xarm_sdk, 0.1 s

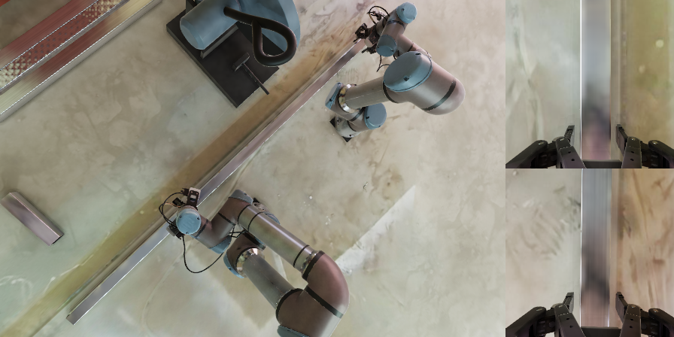R 240 -611 51, 0 -2 -100, 100 -1 0, 60. L 248 505 46, -1 0 -100, 100 -1 -1, 59. Camera 383 399 1287, -16 -17 -97, -67 -70 23
right.set_servo_cartesian([239.5, -611.0, 50.6, 180.0, 0.9, 89.4])
right.set_gripper_position(586)
left.set_servo_cartesian([247.9, 504.6, 46.4, -179.7, 0.0, 89.3])
left.set_gripper_position(576)

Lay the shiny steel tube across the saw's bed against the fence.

right.set_servo_cartesian([238.5, -611.9, 29.2, 179.8, -0.3, 89.6])
right.set_gripper_position(515)
left.set_servo_cartesian([247.1, 504.8, 29.8, -179.7, 0.0, 89.4])
left.set_gripper_position(544)
